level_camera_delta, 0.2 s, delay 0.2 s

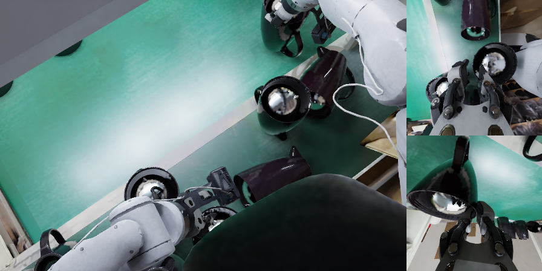R 192 845 570, -18 96 20, -59 6 -81, 4. L 10 813 76, 44 86 24, 47 0 -88, 21. Camera 1045, 0 96 29, 100 0 0

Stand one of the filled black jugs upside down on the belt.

R513505503500495500496 L500500500
